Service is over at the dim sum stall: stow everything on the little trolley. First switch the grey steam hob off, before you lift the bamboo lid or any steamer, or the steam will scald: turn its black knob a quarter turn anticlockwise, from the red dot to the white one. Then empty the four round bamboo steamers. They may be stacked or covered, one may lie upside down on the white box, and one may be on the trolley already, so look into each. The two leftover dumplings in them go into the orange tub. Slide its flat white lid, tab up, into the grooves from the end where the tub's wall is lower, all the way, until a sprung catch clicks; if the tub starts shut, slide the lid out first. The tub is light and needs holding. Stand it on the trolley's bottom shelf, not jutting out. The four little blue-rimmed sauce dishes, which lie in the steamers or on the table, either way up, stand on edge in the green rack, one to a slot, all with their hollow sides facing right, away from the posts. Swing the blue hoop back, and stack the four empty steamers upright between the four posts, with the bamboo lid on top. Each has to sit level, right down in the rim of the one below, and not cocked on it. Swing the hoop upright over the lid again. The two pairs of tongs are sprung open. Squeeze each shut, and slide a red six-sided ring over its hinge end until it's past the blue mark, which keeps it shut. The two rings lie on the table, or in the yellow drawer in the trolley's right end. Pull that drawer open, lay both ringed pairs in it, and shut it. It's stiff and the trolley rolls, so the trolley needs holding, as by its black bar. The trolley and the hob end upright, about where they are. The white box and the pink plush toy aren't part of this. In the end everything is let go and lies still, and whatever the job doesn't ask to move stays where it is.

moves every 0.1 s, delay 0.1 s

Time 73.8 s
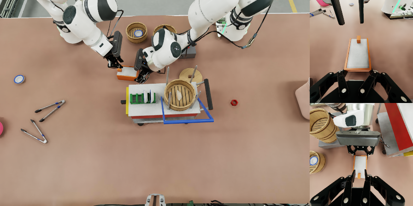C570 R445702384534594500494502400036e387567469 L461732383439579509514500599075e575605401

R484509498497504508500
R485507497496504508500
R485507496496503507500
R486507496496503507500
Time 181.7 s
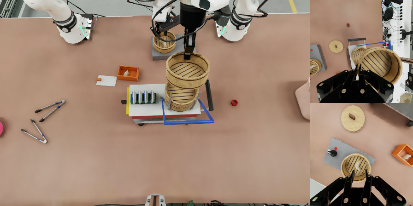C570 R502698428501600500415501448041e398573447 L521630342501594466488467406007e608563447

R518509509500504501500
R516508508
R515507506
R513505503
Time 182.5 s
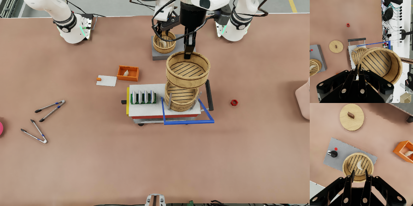C570 R504699430500600500412500452041e401575447 L521629342501594466488467406007e608563447

R508504502
R505503501
hold
hold
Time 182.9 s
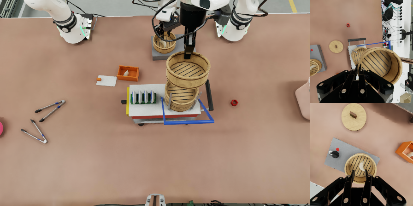C570 R507701430499600500413499452041e403576446 L521629342501594466488467406007e608563447

R498497499
R498497501
R498498501
R498498501
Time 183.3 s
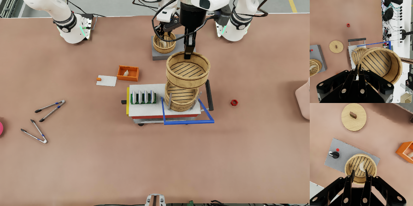C570 R507701430500600500412500452041e403577445 L521630342501594466488467406007e608563447

R497498501
R497498500
R497498500
R497498500
R497506501500499500500 L500507500
R496513502500498500500 L500515499
R495523502 L500523498
R496531503500497500500 L500528497499500500492
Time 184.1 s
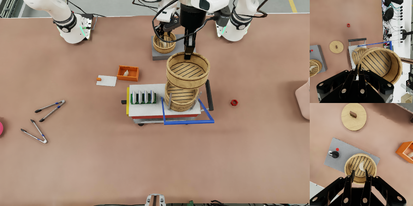C570 R506702430499600500413499451041e403577445 L521631342501594467488467406007e608563447

R499537502500497499500 L500526498
R501541502 L499522500
R503539501 L498515502
R503536501 L497509504
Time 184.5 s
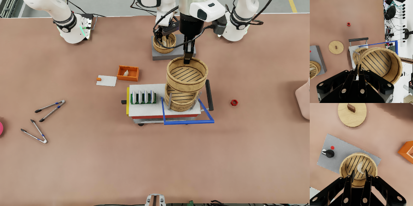C570 R504709431498600500414498450041e405578445 L522639343501594467487468406007e608563447

R504526500 L497505504500499500492
R504517499 L497502504502499500492
R504510498 L498500502507499501492
R504506498 L498499501512498501492
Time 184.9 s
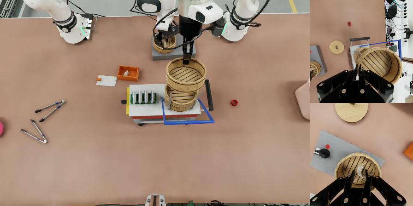C570 R504716432498600500414498449041e408581444 L522641344502595468487468406007e608563447

R504506498 L497499501517499501492
R503506498 L495499500521500501492
R501506499 L491501498522500502492
R500505500 L487502498523501503492
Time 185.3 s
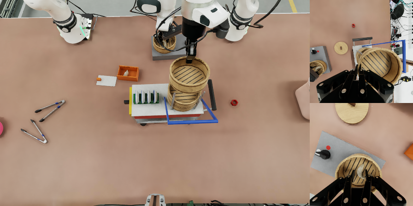C570 R505716431499600500414499449041e409581443 L525640345503598478489479403007e608563444

R500503501 L485504497520501503492
L485505496517501503492
L485514495513501503492
L486521495509502504492
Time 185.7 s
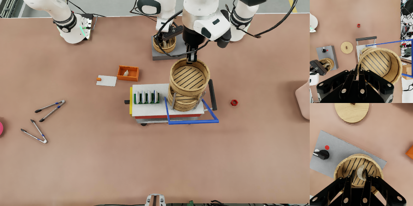C570 R505718431499600500414499449041e409582444 L525640344504600493490493401007e605566436

L487527497507502504492
L488527498505502504492
L489526498504501504492
L490523499504501504492
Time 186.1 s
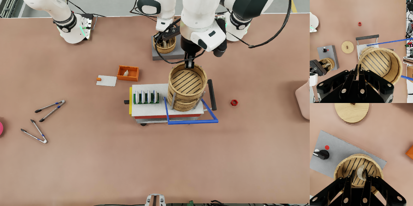C570 R505718431499600500414499449041e409582444 L524647343504600497490497401007e604567432

L490520499503501504492
L491517499503501504492
L491515499503501503492
L491513499503501503492
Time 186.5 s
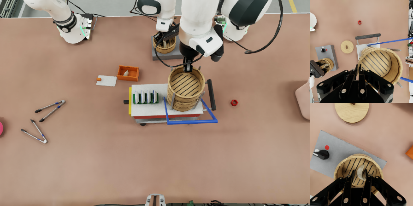C570 R505718431499600500414499449041e409582444 L524652343504600498489498401007e604567431

L491513499503501503492
L491514498502501503492
L491513498502501503492
L492511499502501503492
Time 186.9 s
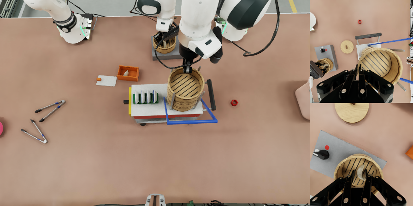C570 R505718431499600500414499449041e409582444 L523654343504600498489498401007e604568430

L492508499502501503492
L492506499502501503492
L492505499502501503492
L492505499502501503492
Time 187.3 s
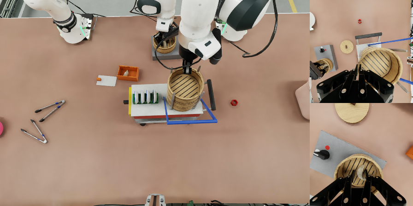C570 R505717431500600500414500449041e409582444 L523655343503600498489498401007e604568430

L492505499503501503492
L493504499502500503492
L495503499
L497501499
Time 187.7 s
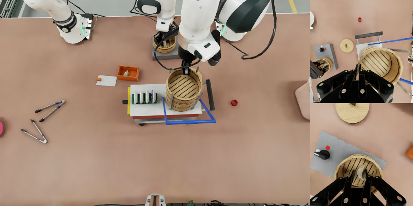C570 R505717431500600500414500449041e409582444 L522656343501600499489499401007e603568430

L498501499
L499501499
L499501499
hold
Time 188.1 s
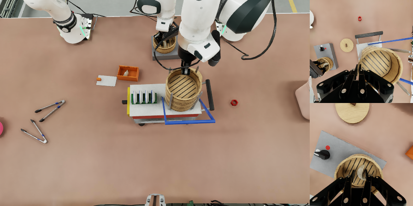C570 R505717431500600500414500449041e409582444 L522656343500600499489499401007e604568429

hold
hold
hold
L501501499
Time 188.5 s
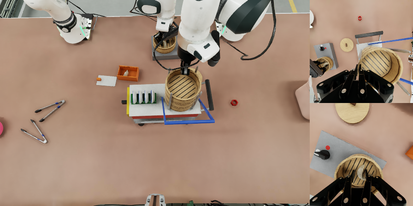C570 R505717431500600500414500449041e409582444 L521656343500600500489500401007e603568429

L502501499
L502501499
L502501499
R500500500501500500460 L502501499500500499519
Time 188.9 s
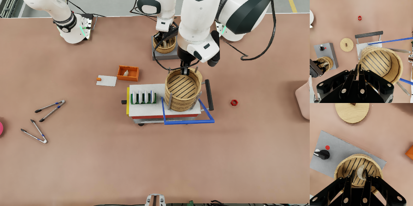C570 R505717431500600500414499449041e409582444 L521656343500600500489500401007e603568429

R500500501501500500460 L502501499500500499519
R500500501501500500460 L502501499500500499519
R500500502501500500476 L501500500500500499509
R501500502501500500480 L500496500
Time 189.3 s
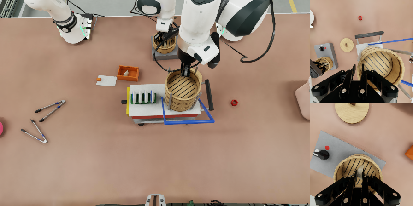C570 R505717430499600500414499449020e409582443 L521658343500600501489501401026e603569428

R501500502501501500480 L500493501
R501500502500501500480 L501493502
L502495503
L502497504
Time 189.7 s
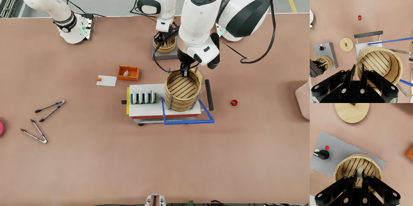C570 R505717431499600500414499448020e409582443 L521657342500600501489500401027e603569427

L503498503
L504498502
L504499501
L503500501
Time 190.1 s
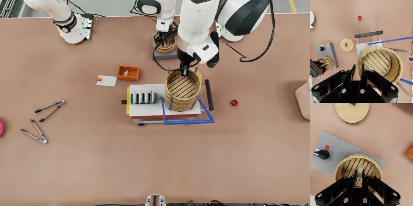C570 R505717431499600500414499448020e409582443 L521656343500600500489500401027e603569428

R501491501 L503492501
R501482501 L502483501
R501464501 L502466501
R501450501 L500451500
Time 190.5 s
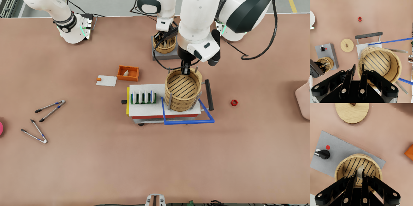C570 R505715431499600500414499449020e408581444 L522654343501600500489500401027e603568429

R496445496 L495452506500502501500
R490446492500502499490 L490461514501505501500
R479464483500503500490 L486487524501509502500
R470483476501505500490 L482509531502511502500
